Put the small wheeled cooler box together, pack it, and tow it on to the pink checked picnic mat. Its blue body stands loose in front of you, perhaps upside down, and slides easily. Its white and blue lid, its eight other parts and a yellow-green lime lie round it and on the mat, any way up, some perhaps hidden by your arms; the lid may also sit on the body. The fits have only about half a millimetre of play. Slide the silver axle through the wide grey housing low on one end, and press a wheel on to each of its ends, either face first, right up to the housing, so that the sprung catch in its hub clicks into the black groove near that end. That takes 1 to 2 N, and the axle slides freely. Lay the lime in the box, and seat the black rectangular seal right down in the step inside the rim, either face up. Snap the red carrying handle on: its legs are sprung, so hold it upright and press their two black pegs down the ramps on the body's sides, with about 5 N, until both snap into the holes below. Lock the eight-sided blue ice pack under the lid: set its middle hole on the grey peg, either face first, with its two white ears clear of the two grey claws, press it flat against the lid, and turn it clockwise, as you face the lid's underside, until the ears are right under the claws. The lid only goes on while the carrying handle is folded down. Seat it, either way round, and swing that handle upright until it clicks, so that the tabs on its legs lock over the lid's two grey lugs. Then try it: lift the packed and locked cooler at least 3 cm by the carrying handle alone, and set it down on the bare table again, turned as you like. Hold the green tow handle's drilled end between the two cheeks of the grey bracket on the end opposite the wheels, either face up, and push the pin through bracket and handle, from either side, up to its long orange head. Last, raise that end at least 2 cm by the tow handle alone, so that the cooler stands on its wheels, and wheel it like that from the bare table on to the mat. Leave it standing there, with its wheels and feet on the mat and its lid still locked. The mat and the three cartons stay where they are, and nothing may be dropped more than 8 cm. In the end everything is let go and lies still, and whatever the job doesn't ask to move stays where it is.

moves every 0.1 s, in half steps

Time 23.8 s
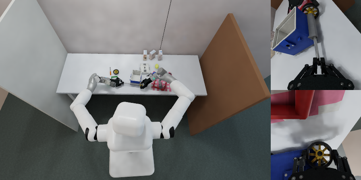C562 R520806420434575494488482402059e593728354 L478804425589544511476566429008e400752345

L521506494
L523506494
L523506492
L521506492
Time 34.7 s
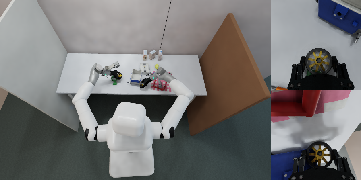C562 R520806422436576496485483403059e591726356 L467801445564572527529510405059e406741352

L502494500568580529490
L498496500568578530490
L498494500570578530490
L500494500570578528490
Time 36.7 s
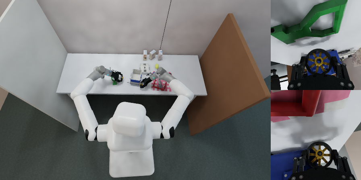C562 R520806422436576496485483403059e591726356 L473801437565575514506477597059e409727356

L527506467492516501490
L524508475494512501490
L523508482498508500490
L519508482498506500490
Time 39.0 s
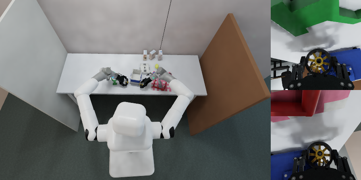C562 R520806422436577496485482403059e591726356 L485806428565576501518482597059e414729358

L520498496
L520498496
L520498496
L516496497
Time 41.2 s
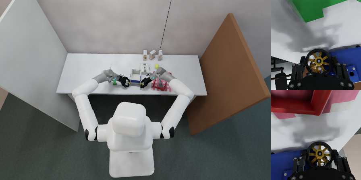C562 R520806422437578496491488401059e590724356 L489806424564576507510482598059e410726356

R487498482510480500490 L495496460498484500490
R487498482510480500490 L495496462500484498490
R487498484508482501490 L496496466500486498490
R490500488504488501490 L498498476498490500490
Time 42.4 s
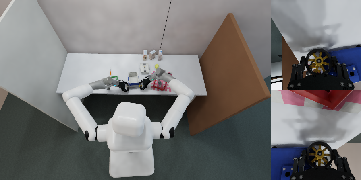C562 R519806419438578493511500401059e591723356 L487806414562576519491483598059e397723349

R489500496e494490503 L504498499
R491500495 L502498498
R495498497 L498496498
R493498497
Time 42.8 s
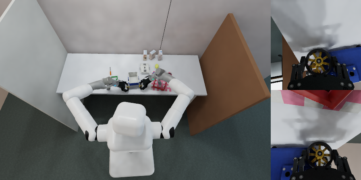C562 R519806419438578493512500401059e590722356 L487806414562576519491483598059e397723349

R493498497
R493498497
R493498497
R493500497
R494500499
R494498499
R494498499
R494498499500500502514 L500498500502500500514
R494498499500500502512 L500498500502500500512
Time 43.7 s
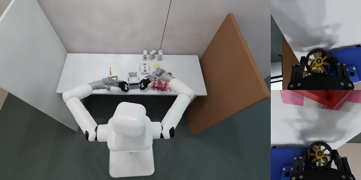C562 R518806418438578492512500401064e590722356 L488805413562576519491483598064e397723348

R493498497500500502510 L500498500500500500510
R500500502 L493500505
L495500505
L496500503
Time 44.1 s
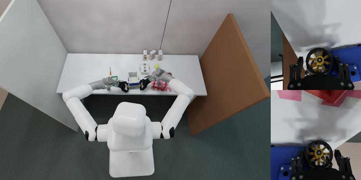C562 R517806418438578492512500401070e590722356 L487805413562576519492483598070e396723348

hold
R520470511502504498500 L475466498499498496500
R538438518501506496500 L455432496499496494500
R544448543508514488500 L447430509495490485500
R543478557511524484500 L454444516492486475500
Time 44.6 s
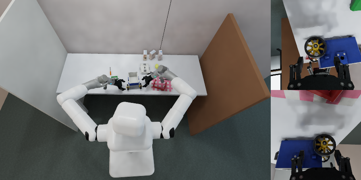C562 R524798424442581500504502400070e593718354 L480794414568571519486487598070e390720342

R527496536508516488500 L466474514493490483500
R529498537508516490494 L468478512493490481500
R537500550510522486494 L466468512489490473500
R531498539508518488500 L464480513493490481500
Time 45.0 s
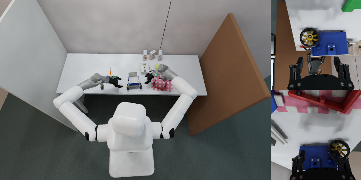C562 R531798433450585512490509401065e593716354 L473788417576561520478495597070e386722338

R532498541508518490500 L483496507465468486500
R538498552510524488500 L500502498432448482500
R532498541508518490500 L503502495451464486500
R530496541510516490500 L500502498451462486500
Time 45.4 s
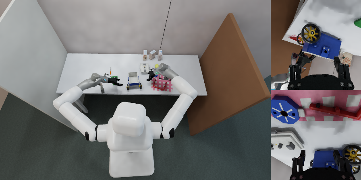C562 R537798441458587524478516404065e592715354 L472787417577560521452532582070e385723337

R540498554512524488500 L500502498432446482500
R530498541508518490500 L500502498451462486500
R509498517488548510500 L500504498447460485500
R501500504469584530500 L498504502434446481500
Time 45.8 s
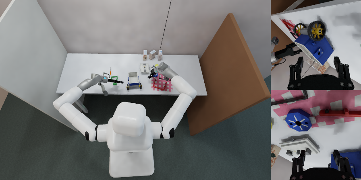C562 R542798448466588533457516411065e591716355 L472787417577560521438563547070e385725337

R500502498479552520500 L500504498451464488500
R502502500479554520500 L499504496453466488500
R502500502484542515500 L500502498462470491500
R502502500477554520500 L500504498455466490500
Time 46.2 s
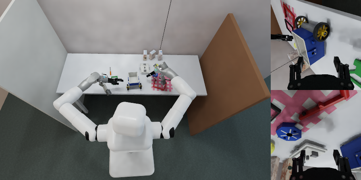C562 R541798447466588533420491440065e592721355 L472787417577560521439579497070e385725337

R502500502482542515500 L500502498462470491500e500504500
R502502500479552520500 L500504498451464488500e500504500
R502500502484542515500 L502502498461470489500
R504502497476560523500 L500506498449462489500
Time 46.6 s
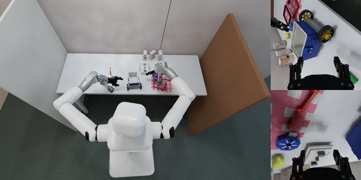C562 R541798447465588533408474471064e593726355 L472787417577560521452576457070e385725337

R502502500467586532500e502500498 L502502498425442481500
R506502499458604538500e504498497 L502502498417436478500
R511506496450618539500 L486490500447462479500
R513504494445626544500 L471476507480486479500
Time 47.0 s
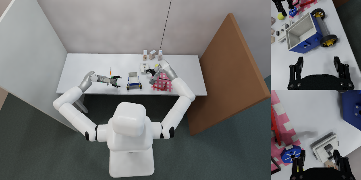C562 R541797449465587535418453534064e593727354 L471785418579557520483553417070e385725337

R508508486443626547500 L460472517490490477500
R501508486449614544500 L460474517488490478500
R498504490456602538500 L460474515488490478500
R499502496462596535500 L460472515488492478500
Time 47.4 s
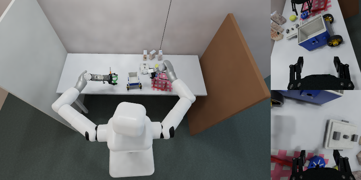C562 R542798448466588533489462592064e595731353 L463779421587545521497547412070e383727334

R500502498462594535500 L475486508492496487500
R500502498462594535500 L491500506
R500502500464596535500 Le497510496
R496502499464596535500 Le497510496
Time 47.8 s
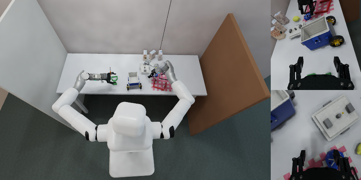C562 R542798448466588533561494579064e595736352 L461777422588542521500545411070e383728334

R495502497462594535500 L502504498
R493502497462594535500 L500504498
R512504522485564519500
R543504545500552500500
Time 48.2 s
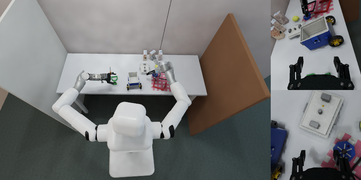C562 R544797451469588537591516539064e592743352 L461778422588543521500545411070e383729334

R551504558509542492500e491496508
R543504557513530492500e495482509
R553500560516528485500
R545498559516528489500
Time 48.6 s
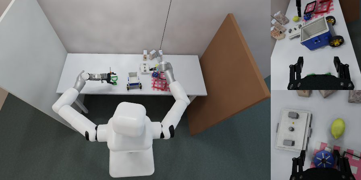C562 R554797464486585552598506517064e590743354 L461778422588542521500545411070e383729334

R520500533509514496500
R521504527508512497500
R527502536511516496500
R526502534511516494500e489494508
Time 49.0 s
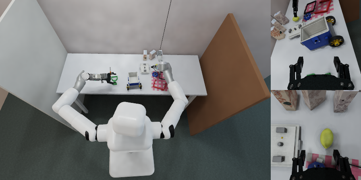C562 R558797471494580559600503506064e588744355 L461778422588542521500545411070e383729334

R516502520506510497500e493490507
R513504516503506495500
R509508519504506497500
R509510517504504497500
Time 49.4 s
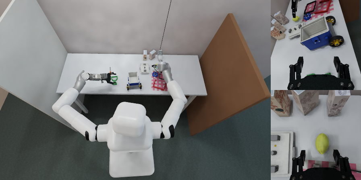C562 R561799474498579562600501501064e586743356 L461778422588542521500545411070e383729334

R508508513504504499500
R508508513
R506510511502504498500
R506510511
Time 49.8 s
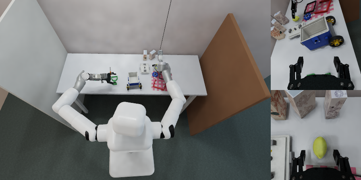C562 R562800477500578563600501499064e584744357 L461778422588542521500545411070e383729334

R506506511502504498500
R505502505
hold
hold
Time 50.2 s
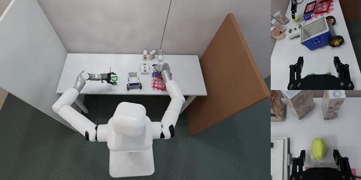C562 R563801478502577563600500497064e583744358 L461778422588542521500545411070e383729334

hold
R499512506
R499522508
R501524504
R503522504
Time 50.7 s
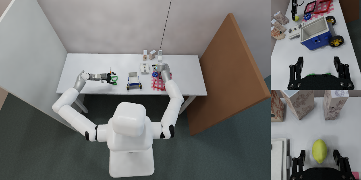C562 R563804479502577564600500497064e581745358 L461778422588543521500545411070e383729334

R501520504
R503520504
R503518506
R503518504
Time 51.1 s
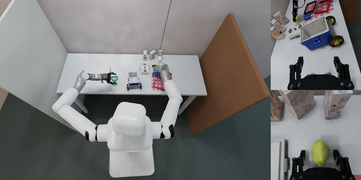C562 R563807480502577564600500498064e578745359 L461778422588543521500545411070e383729334

R501514504
R503512504
R502508502
hold
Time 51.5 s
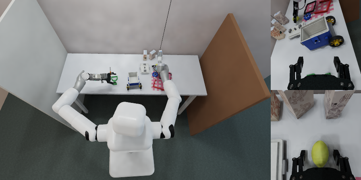C562 R563809481502577564600500497064e577745360 L461778422588543521500545411070e383729334

R500500500502500500460
R502500500502500500460
R502502498500500500460
R502502500500500500464
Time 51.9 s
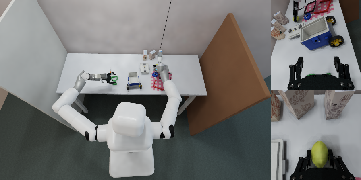C562 R563809481502577564600500498037e577746360 L461778422588543521500545411070e383729334

R500502500500500500464
R502500500500500500464
R502500500
R500502498
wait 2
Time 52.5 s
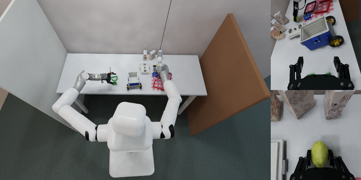C562 R563809481502576564600500498037e578745359 L461778422588543521500545411070e383729334

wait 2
R486474488499492496490
R471446477499482492490
R454438470501472492490
R447446467502468489490
